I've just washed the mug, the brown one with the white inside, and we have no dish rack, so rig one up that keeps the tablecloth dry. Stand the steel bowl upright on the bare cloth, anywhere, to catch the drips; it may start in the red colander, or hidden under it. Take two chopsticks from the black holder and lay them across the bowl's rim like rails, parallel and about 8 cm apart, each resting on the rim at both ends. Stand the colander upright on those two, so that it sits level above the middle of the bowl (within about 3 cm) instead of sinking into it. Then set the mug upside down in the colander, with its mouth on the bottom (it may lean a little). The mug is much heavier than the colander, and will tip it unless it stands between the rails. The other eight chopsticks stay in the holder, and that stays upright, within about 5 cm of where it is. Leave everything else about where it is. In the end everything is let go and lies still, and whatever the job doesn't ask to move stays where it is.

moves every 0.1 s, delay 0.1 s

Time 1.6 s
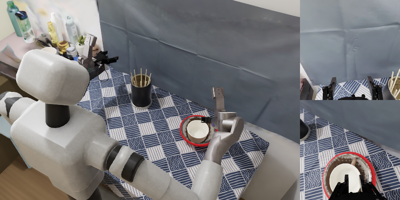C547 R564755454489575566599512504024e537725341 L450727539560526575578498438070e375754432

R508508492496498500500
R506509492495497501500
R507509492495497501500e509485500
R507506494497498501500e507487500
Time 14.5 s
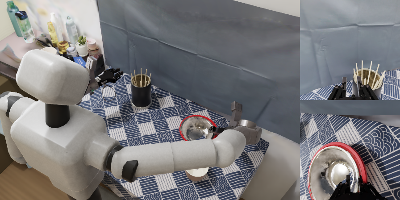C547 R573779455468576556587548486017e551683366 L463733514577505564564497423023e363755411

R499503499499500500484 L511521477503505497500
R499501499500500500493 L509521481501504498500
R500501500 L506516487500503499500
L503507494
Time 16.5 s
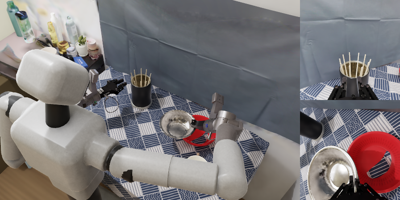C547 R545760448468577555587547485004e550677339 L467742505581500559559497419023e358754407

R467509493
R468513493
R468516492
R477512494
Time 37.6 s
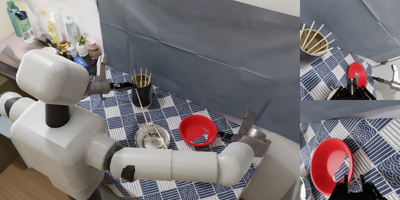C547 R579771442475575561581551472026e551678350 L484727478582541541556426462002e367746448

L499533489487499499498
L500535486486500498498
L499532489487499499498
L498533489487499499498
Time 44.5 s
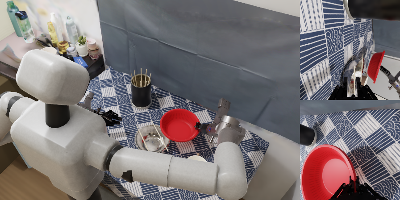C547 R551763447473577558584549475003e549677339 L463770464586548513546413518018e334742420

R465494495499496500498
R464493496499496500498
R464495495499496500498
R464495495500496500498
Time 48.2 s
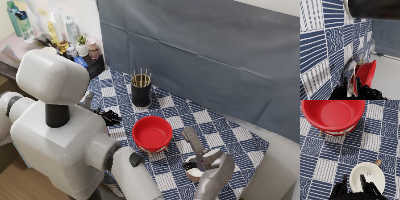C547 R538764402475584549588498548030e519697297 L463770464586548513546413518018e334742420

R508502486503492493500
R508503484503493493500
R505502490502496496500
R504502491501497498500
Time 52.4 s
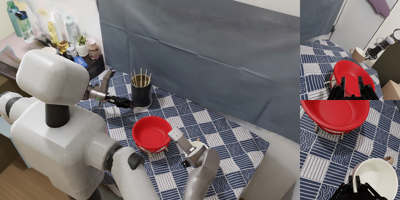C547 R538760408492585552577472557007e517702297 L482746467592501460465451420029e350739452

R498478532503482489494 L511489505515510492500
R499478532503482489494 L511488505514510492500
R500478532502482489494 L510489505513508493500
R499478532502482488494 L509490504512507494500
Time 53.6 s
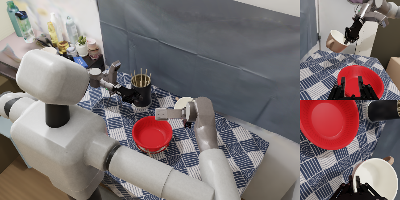C547 R536738443494584554501446584007e545684325 L487739469581502441442484420029e364733464

R494493510511488487494
R493496507511489488494 Le497493506
R493498504511490489494 Le496492506
R493497505511490488494
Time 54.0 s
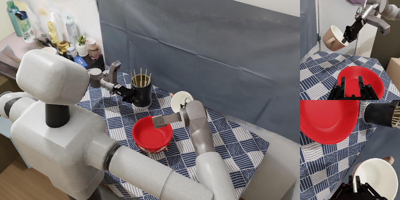C547 R534735447500575566476436573007e544685323 L488739469581501441442484420029e364732465

R492498504511490488494
R492498505511489488494
R492499504511489489494
R493498504511490489494
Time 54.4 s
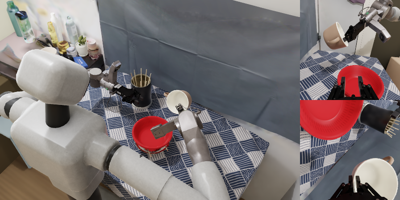C547 R532734450502563578453432556007e541689318 L488739469581502441442484420029e363732466

R493499504511490489494 Le497493506
R493499504511490488494 Le497492506
R493499504510490488494
R493498504511490489494
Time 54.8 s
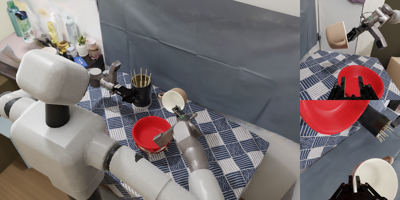C547 R530733452500549587433435536007e538691315 L487739469581502441442484420029e363730467

R495498504511490489494e496505496
R496500504510491488494
R496496506512491488494
R495496506512490488494
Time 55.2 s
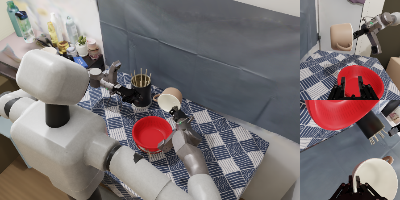C547 R527732454494535594418445515007e537692314 L488739469581502441442484420029e363730467

R495499504510490488494 Le497493505
R495499504510490488494 Le497493505
R495498505511490488494
R495499505511490488494
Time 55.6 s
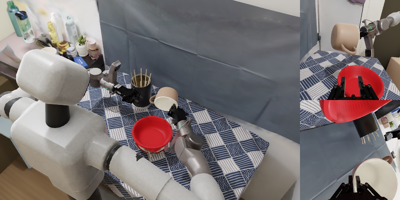C547 R525730456485521597408461494007e539690316 L487739469581502441442484420029e362728468

R494499505511490488494
R495499505511490487494
R495499505510490487494
R495500505510490488494
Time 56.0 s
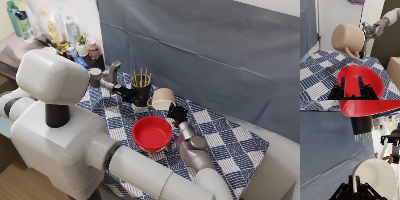C547 R523729458473509596405481475007e544686323 L488739469581502441442484420029e362728468

R494499505511489488494
R494500505511489487494 Le498494504
R495500505511490487494 Le498494504
R494499505510490488494
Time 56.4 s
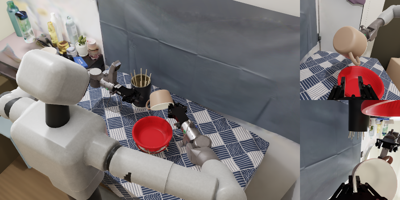C547 R520728460460500591409504460007e548683334 L488739469581501441442484420029e362727469

R494499506510490488494e507489532
R495497506512490487494e506490533
R495497506511489486494
R496498506511490487494
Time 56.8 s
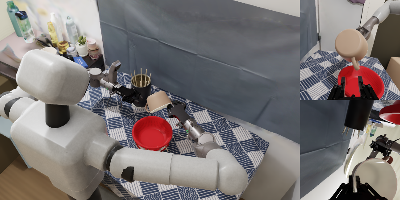C547 R518728461446495584419528449007e551679345 L487739469581502441442484420029e362727469

R497498505507494493494
R498498505505496495494
R496497504508494492494
R498495504507495494494 Le498494504
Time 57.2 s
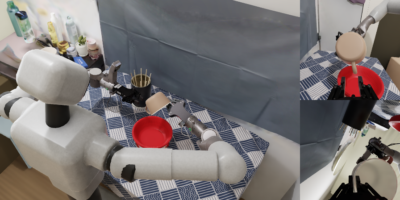C547 R516728463436494577429543445007e551679352 L488739469581502441442484420029e362726470

R499496503504497497494e500506503 Le498494504
R499498502502498498494e500506499
R501498502
R501498501
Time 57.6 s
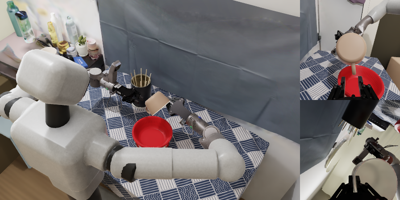C547 R515727463433494574434550443007e552680354 L488739469581502441442484420029e361725470

R501497501
R501497501
R501497501
R501498501
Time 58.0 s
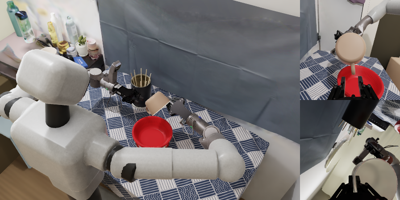C547 R515727463433494574434550443007e552681354 L488739469581502441442484420029e361725470

hold
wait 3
L506500494497499500500
L512500487494498500500
L515501481494499501500
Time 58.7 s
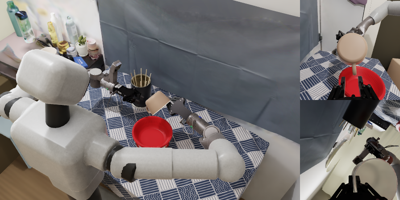C547 R516727464433494574434550444007e552681354 L489739469582500443444482419029e362725470

L513501483495499501500
L511500486497500500500
L508501489498500500500
L507500491
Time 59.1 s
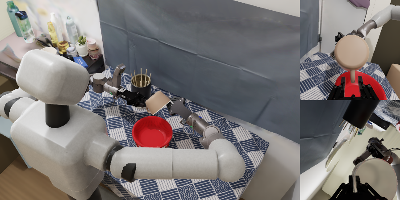C547 R516727464433494574434550444007e552681354 L494739464583498445446478419029e363728469

L506501492
L506500492
L506501492
L505501494
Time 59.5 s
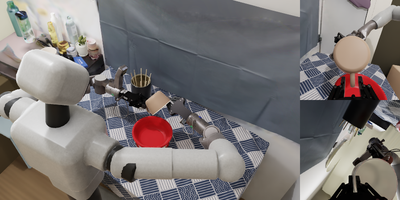C547 R516727464433494574434550444007e552681354 L496739462584498445446477419029e365729469

L504500494
L504500495
L503501496499501500471
L502501496499501500471
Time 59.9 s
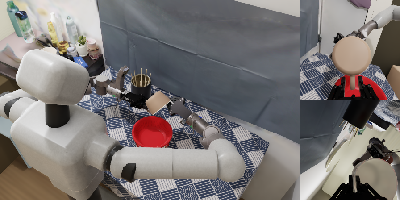C547 R516727464433494574434550444007e552681354 L498739461583497445446477419023e366729468

L501501498499500500483
L500500498500500500489
L500500498500500500489
L500500498500501500489
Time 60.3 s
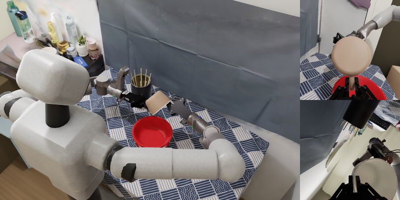C547 R516727464433494574434550444007e552681354 L498739461583497445446477419011e366729468

hold
hold
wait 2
R499500500500500500524
R500500500500500500524
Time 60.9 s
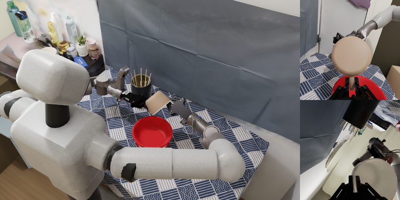C547 R516727464433494574434550444009e552681354 L498739461583497444445477420011e366729468

R500500500500500500518
L501498502
R500502499 L501498502
L500498501
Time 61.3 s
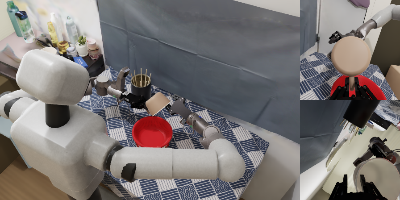C547 R515726464433493574434550444029e552681354 L498740460583498444445476420011e367729468

L500498501
R507502492
R514502484
R521502480 L490496504503500503490
R522502479 L481493506507501506490
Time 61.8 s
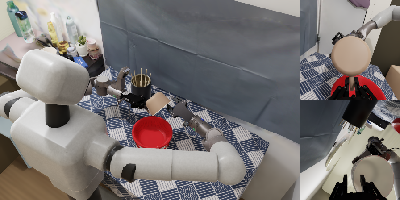C547 R518727459432494573434550443029e552681351 L498739460583498444445476420011e366728469

R518502485 L474490509512503509490
R513501490 L471489508514504511490
R506500495 L478492504515504512490
R503500498 L486498498515504513490
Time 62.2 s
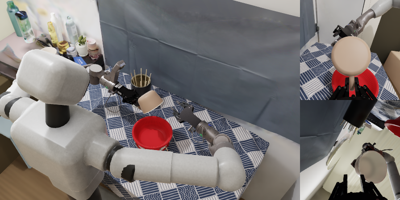C547 R524728454433494574434550444029e551681347 L488736463579519442445482419011e358720473

L497504491515504513490
L504508489516504512490
L508510485515505512490
L509510484515505513490
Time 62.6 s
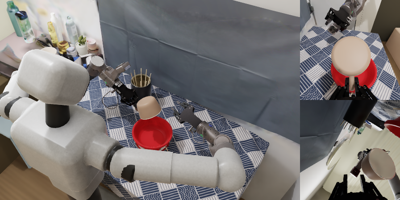C547 R525728453433494574434550444029e551681347 L486739460570545445444489418011e360712477

L509511484515505513490
L509510485515505512490e530489509
L508511486514504511490e530490507
L507509487512504510490
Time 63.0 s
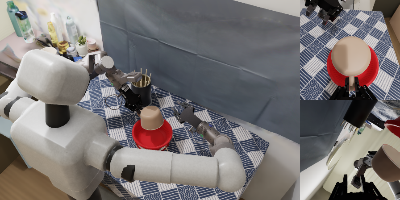C547 R525728453433494574434550444029e551681347 L490744455557568454440495420011e370707481

L505508491509503507490
L504507495506502505490
L502509497505501504490
L502508498504501504490
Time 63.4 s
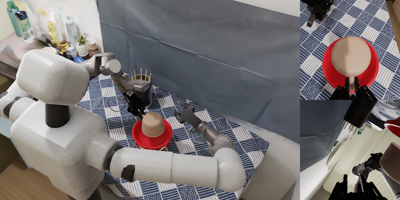C547 R525728453433494574434550444029e551681347 L491748451548578460437499422011e378704483

L502508499504501503490
L502505500503500502490
L501506501
L500507501502500501490
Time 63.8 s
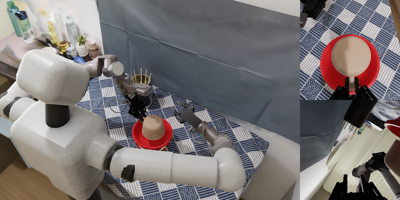C547 R525728453433494574434550444029e551681347 L492750450545581462436500423011e381703483

L500506501
L500504500
L500502501
L500502502
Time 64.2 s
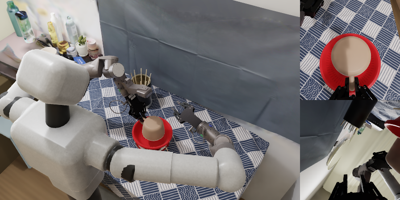C547 R525728453433494574434550444029e551681347 L492751450545582463436500423011e381703483

L500502501
L500502501
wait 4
L500507500
L500515501500499500490
L500522500
L500526499
L499525499
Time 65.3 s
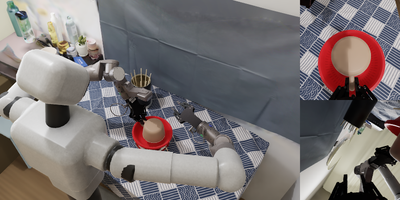C547 R525728453433494574434550444029e551681347 L492758450545582464437501422011e381706482

L499521498
L500514499
L500510499
L500506499
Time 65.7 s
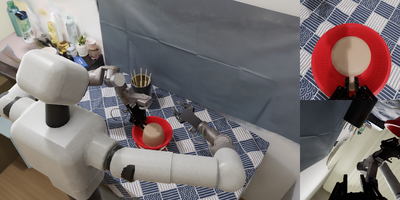C547 R525728453433494574434550444029e551681347 L492765450545582464437500422011e381709481

L500503499
L500501499500500500514
L500501499500500499512
L500501499500500500509
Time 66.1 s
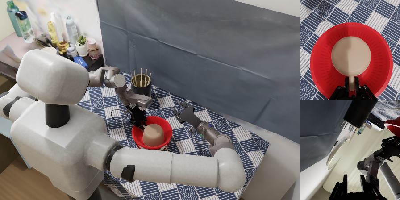C547 R525728453433494574434550444029e551681347 L492766450545582464437501422017e381710481

hold
hold
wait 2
L496495503
L493489506
